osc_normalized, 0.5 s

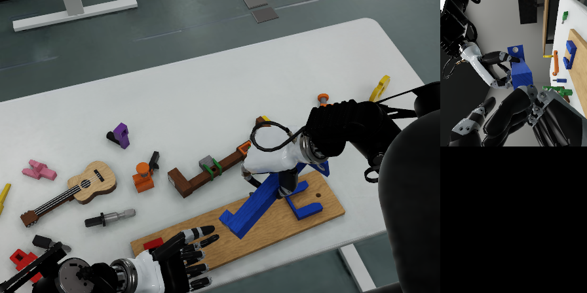R 355 -13 155, -34 20 -92, 73 67 -12, 26, tips -46 123 179, -52 172 196, -52 124 145, -72 130 134, -91 136 124. L 310 100 142, 48 -85 22, 16 -17 -97, 51, tips 50 102 186, 54 187 196, 55 125 144, 76 130 135, 96 133 126. Camera -14 172 858, 56 -15 -82, -26 -97 0

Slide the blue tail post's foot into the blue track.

[0.002, -0.001, 0.002, -0.002, -0.004, 0.001, 1.00, 0.000, 0.000, 0.000, 0.000, 0.000, 0.000, 0.000, 0.000, 0.000, 0.000, 0.000, 0.000, 0.000, 0.000, 0.000, -0.025, -0.061, -0.022, -0.056, 0.083, -0.004, -0.04, 0.000, 0.000, 0.000, 0.000, 0.000, 0.000, 0.000, 0.000, 0.000, 0.000, 0.000, 0.000, 0.000, 0.000, 0.000]
